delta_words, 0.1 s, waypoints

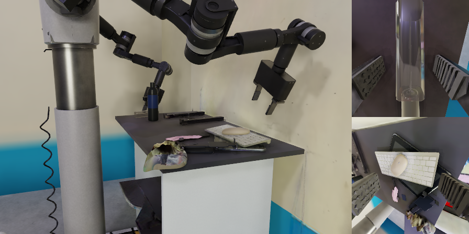R 312 144 1020, -19 88 43, 35 47 -81, 80. L -166 269 1628, -34 91 -24, -58 0 81, 66. Camera 301, 0 18 98, 100 0 0

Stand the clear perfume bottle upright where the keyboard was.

R right 0 tipaway 0 close 1 L left 1 down 7 near 1 tipaway 0 close 39
